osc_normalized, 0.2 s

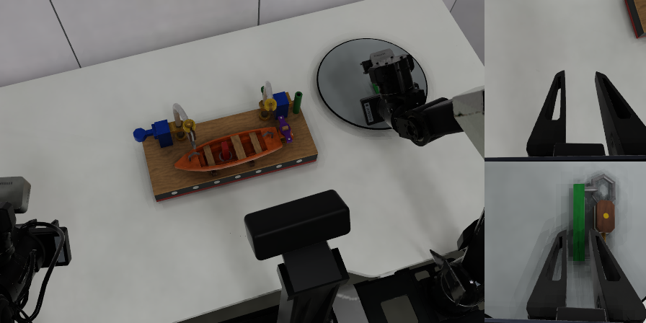R 379 -331 29, 68 -21 -70, -6 -97 23, 20. L 224 303 185, 69 -17 -71, -24 -97 0, 28. Camera -105 101 902, 43 -13 -89, -28 -96 0

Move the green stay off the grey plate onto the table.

[0.020, -0.006, -0.030, -0.011, 0.011, 0.000, 0.61, 0.000, 0.000, 0.000, 0.000, 0.000, 0.000, 0.40]
